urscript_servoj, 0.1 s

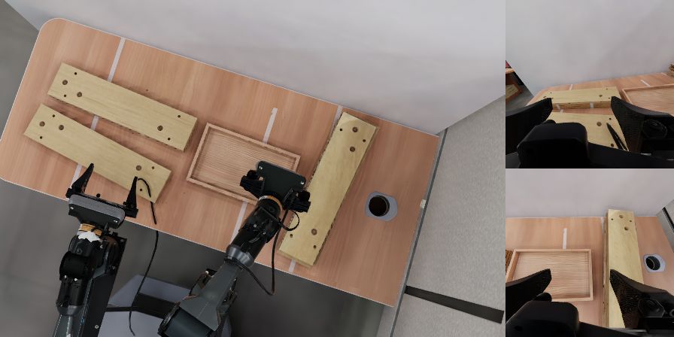R joints -20 73 -43 9 33 -18, 301 -212 143, 55 -5 -83, -5 -100 3, 100. L joints 3 1 -1 -6 19 13, 180 161 161, 97 7 -25, 4 -99 -13, 100. Camera 137 -197 1521, 12 4 -99, 33 -94 0
servoj([-0.3486, 1.2761, -0.7498, 0.1506, 0.5820, -0.3196]) # right
rq_move(0) # right
servoj([0.0576, 0.0122, -0.0125, -0.1097, 0.3370, 0.2258]) # left
rq_move(0) # left

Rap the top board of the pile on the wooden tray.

servoj([-0.4281, 1.4658, -0.9488, 0.1321, 0.7093, -0.3564]) # right
